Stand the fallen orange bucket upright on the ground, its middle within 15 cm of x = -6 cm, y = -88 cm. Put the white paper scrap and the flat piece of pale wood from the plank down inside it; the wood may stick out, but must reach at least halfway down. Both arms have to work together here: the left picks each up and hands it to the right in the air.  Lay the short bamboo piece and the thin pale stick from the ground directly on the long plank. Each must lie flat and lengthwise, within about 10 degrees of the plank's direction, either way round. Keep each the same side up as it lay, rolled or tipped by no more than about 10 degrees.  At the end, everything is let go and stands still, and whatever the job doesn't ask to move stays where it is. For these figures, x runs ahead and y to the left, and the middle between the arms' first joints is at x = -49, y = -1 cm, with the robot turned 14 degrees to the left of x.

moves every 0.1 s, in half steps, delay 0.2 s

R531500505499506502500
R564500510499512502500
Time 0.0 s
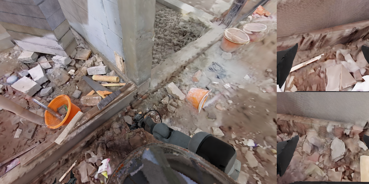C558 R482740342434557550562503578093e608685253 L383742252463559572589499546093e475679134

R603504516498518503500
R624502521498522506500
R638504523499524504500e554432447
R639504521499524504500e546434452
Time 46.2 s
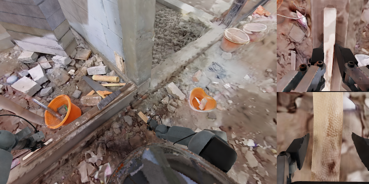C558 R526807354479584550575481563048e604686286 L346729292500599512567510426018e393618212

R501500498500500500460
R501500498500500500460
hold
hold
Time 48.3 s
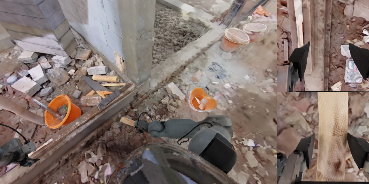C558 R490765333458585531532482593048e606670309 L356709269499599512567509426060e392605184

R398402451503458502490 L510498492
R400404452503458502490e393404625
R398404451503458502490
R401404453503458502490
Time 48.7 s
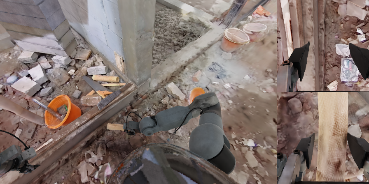C558 R470746321450585517504482598048e590655333 L359708267500599512566509426060e393606177

R399404449502458501490e375390571
R395406458503460502490e372386554
R388410468505460503490
R380426490504462501490
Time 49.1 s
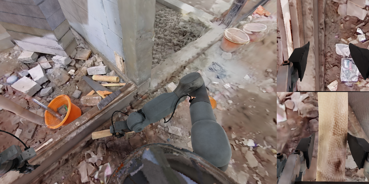C558 R450727309447585501475483595048e566636348 L359708266500599512566509426060e393606177

R371436507504466501490e380414504
R362452537503472502490e381418492
R360468554503476502490
R365486574504482501490
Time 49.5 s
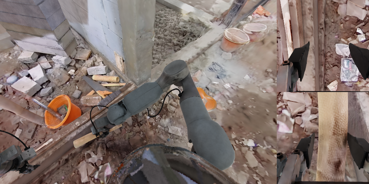C558 R425715306448584486450483585048e542621350 L359708266500599512566509425060e393606177

R366494580504486501490
R377498582504490501490
R386498576503490502490
R413498561503494502490
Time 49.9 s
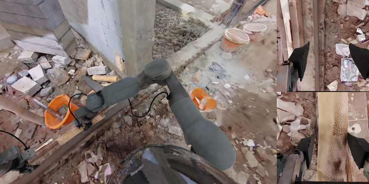C558 R400714317451585480439482577048e521615344 L359708266500599512566509425060e393606177

R438500550502498501490
R469500527
R489498516
R498498506
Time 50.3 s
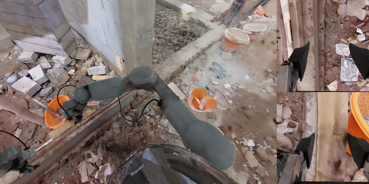C558 R387714325451584478436481574048e509617338 L359708266500599512566509425060e393606177

hold
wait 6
R500520500
R500542500
R503548500
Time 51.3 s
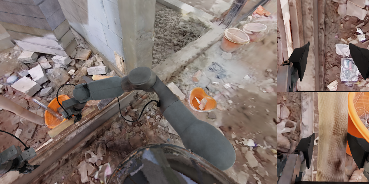C558 R386714326450584479436481574048e508618337 L359708266500599512566509425060e393606177

R502536501
R498520503
R499516502e503528500
R499510502e504524501
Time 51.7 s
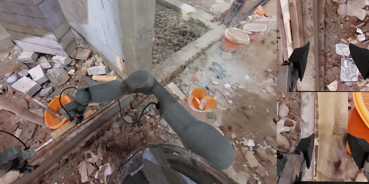C558 R387722326451584478436481574048e507622337 L359708266500599512566509425060e393606177

R498502496
R499498502
R499498502
hold
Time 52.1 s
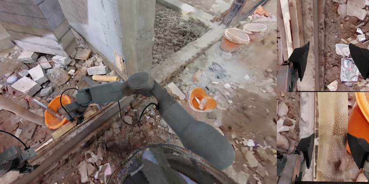C558 R387724326451584479436481574048e507625336 L359708266500599512566509425060e393606177

R499498502500500500520
R499498502500500500520
R498498499500500500517
R498498499500500500507
hold
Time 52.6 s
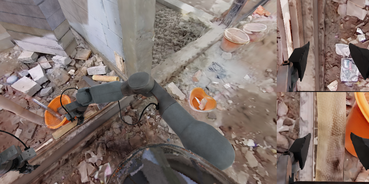C558 R387724326451584479436481574065e508624337 L359708266500599512566509425060e393606177

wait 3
R514476505
R526454511
R545426509
R560414501
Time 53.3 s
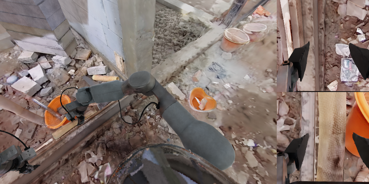C558 R389719328451585479436481574066e511621339 L359708266500599512566509425060e393606177

R565422484e580458539
R564436471e576466531
R553456466
R538466473
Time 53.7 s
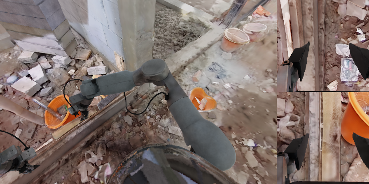C558 R403703327451585479436481575066e525612346 L359708266500599512566509425060e393606177

R520484485
R506496492
hold
hold
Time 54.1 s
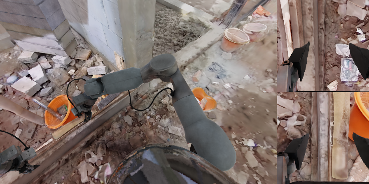C558 R406700324451584479436481574066e530610348 L359708266500599512566509425060e393606177

hold
hold
hold
hold
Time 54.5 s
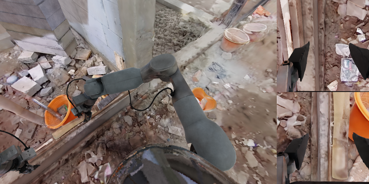C558 R406700324451584479436481574066e530610348 L359708266500599512566509425060e393606177

hold
hold
hold
hold
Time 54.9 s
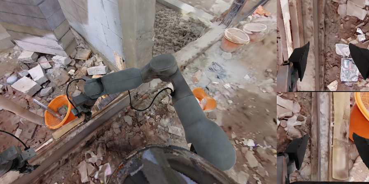C558 R406700324451584479436481574066e530610348 L359708266500599512566509425060e393606177

hold
hold
hold
hold
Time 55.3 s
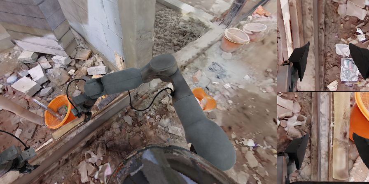C558 R406700324451584479436481574066e530610348 L359708266500599512566509425060e393606177

done
